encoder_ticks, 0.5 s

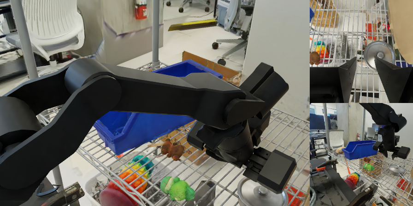R joints -4 126 102 -34 -8 -10, 548 -16 95, 53 10 -84, 15 -99 -2, 36. Camera 150 -241 509, 53 66 -54, 78 -63 0
2002,3485,3205,1663,1959,1932,36

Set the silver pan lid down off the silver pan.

1950,3501,3202,1677,1969,1916,36
